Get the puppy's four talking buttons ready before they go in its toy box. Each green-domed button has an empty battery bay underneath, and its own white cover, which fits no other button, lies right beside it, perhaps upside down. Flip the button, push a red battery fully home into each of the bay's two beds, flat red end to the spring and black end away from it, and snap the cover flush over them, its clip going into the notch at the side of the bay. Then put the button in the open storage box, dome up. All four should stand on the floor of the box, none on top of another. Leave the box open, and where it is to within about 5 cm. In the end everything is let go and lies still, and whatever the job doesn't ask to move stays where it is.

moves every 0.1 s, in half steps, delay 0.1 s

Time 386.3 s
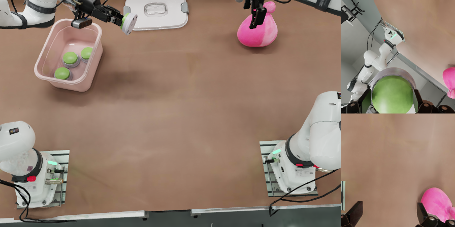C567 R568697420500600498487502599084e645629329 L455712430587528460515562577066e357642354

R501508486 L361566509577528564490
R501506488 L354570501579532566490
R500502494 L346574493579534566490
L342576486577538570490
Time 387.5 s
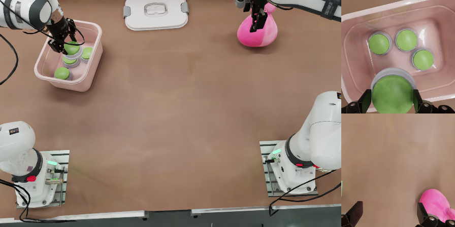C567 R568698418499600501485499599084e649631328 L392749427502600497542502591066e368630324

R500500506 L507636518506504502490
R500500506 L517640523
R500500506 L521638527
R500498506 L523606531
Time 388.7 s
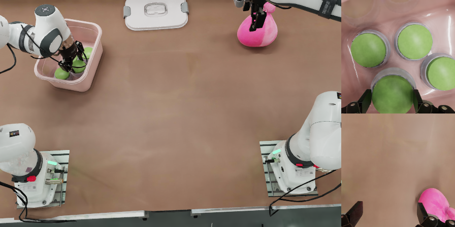C567 R568698419500600501485499599084e648630329 L391779426500600499545501589066e362635343

L511500519
L508506508
L504510502
L500508500
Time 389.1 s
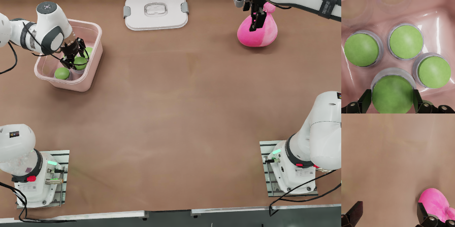C567 R568698419500600501485499599084e648630329 L393778429500600501545499589066e362636344

L498504500
hold
hold
L498496498
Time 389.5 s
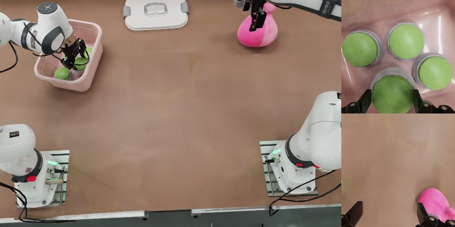C567 R568698419500600501485499599084e648630329 L393780429500600500545500590066e361637345

L498496498
L498496496
L498496496
L498496496
L498496496
L498496496
L498508496
L496518494
L496540490
L497562486
L499568488
L502568490
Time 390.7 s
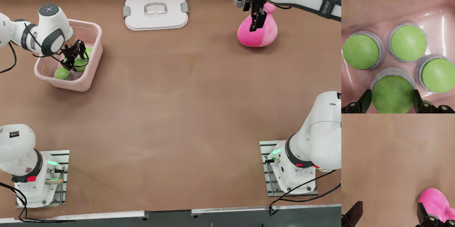C567 R568698419501600501485499599084e648630329 L391782428498600500545501589066e361637347

L506556494
L508544498
L508532500
L508526502
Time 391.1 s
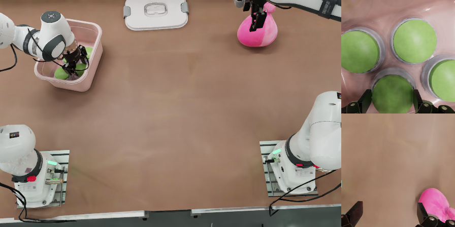C567 R568698419500600501485499599084e648630329 L391789427499600499545501589066e360640351

L508520502
L508518502
L508518502
L508518502
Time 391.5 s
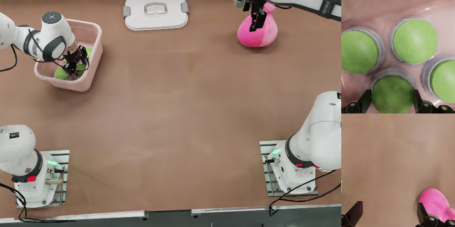C567 R568698419500600501485499599084e648630329 L391790427499600500545501589066e360640352

L508518500
L508514498
L506510498
L508508498
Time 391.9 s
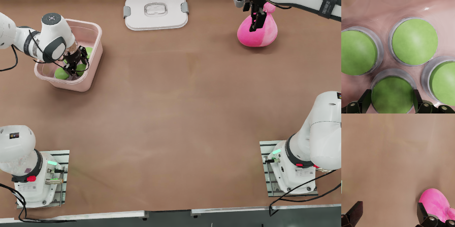C567 R568698419500600501485499599084e648630329 L391791428499600500545500589066e360641353

L508508498
L508508498
L508508496
L508508498
L508508496
L508508496
L508506496
L508506496
L508506496498500498514
L508506496498500498510
L508506496498500498510
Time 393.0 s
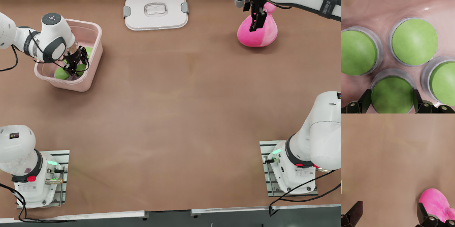C567 R568698419500600501485499599084e648630329 L391791428499600500545500589068e360641353

L506506498498500498505
L502488500
L496468504
L496438504
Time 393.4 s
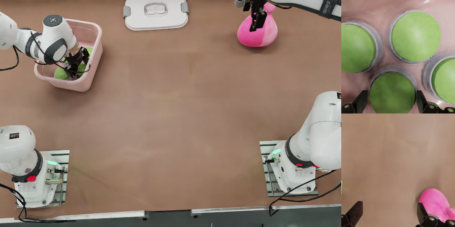C567 R568698419500600501485499599084e648630329 L393793427500600500545500589076e360642354

L494410504
L488388499
L480374495
L476354491500504506500
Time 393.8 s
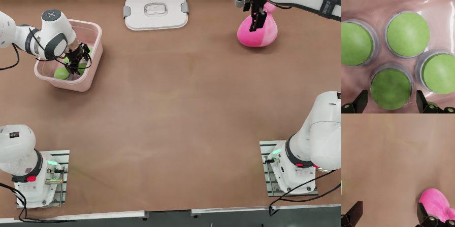C567 R568698419500600501485499599084e648630329 L395786429502600500543499590076e361639350

L477340487500504506500
L477324483500504504500
L475312481
L456314468
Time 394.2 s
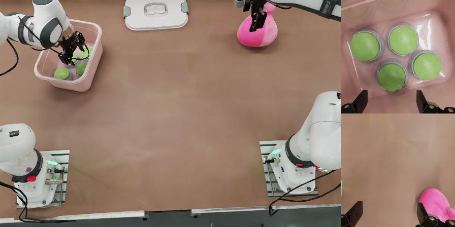C567 R568698419500600500485500599084e648630329 L394766430501600500543499590076e364633336

L436322457
L409340442
L389354431
L380364422
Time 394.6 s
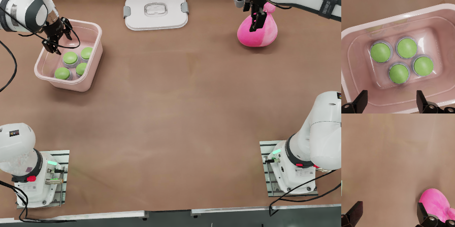C567 R568698419500600500485500599084e648630329 L386743427500600500544500590076e368629317

L378370416
L382374412
L388376410
L408392419
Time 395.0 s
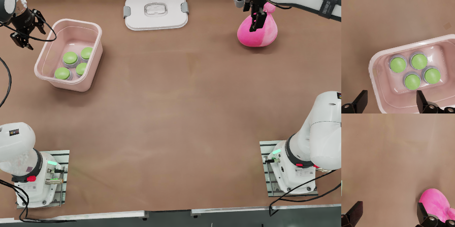C567 R568698419500600500485500599084e648630329 L367725419499600500543501590076e371629302

L425406428
L457434446
L480456461
L495472472
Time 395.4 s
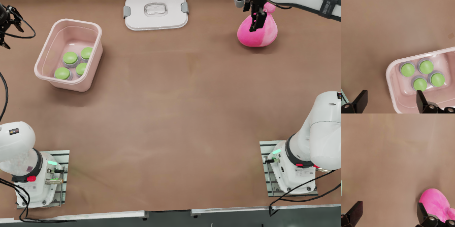C567 R568698419500600500485500599084e648630328 L355713412500600501543499590076e372630293

L501480478498506500500
L501482478498506500500
L501482478498506500500e501504482
L499482482e501504484
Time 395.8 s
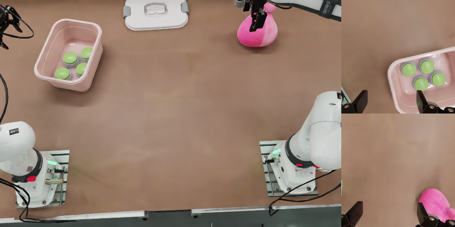C567 R568698419500600500485500599084e648630328 L355712410500600500543500590076e373630292

L499484486
L498490492
L500496496
hold
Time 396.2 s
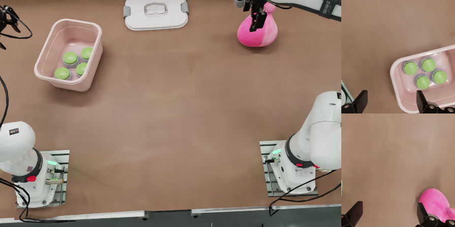C567 R568698419500600500485500599084e648630328 L355710408500600500545500589076e373631290

L502506500
L502508502
L502508502
L500508502
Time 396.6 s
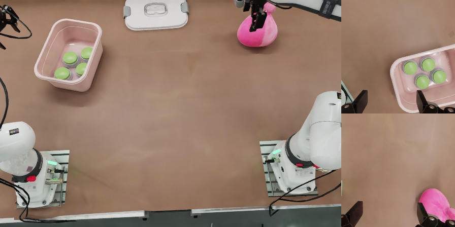C567 R568698419500600500485500599084e648630328 L355709408500600501545500589076e373631289

L498508502
L498506502
L498504504
L498504504
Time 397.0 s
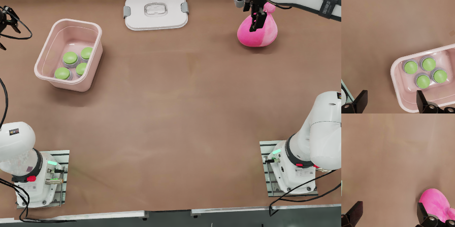C567 R568698419500600500485500599084e648630328 L355710408500600500545500589076e373631289

L498502506
L500502506
L500502506
L500500506
L500500506
L500498504
hold
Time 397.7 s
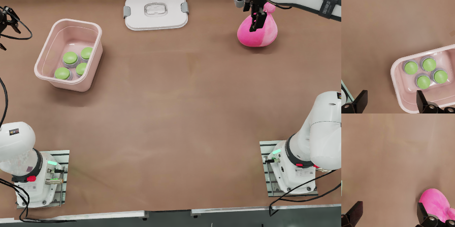C567 R568698419500600500485500599084e648630328 L355711408500600500545500589076e373631290

hold
hold
hold
hold
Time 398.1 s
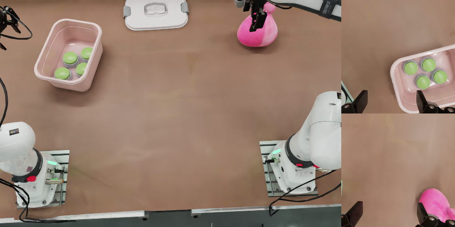C567 R568698419500600500485500599084e648630328 L355711408500600500545500589076e373631290

hold
hold
hold
hold
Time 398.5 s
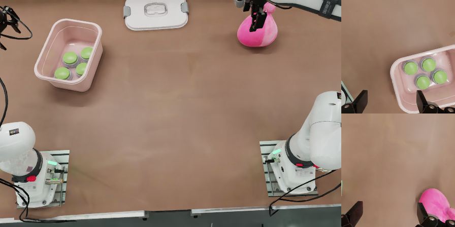C567 R568698419500600500485500599084e648630328 L355711408500600500545500589076e373631290

done
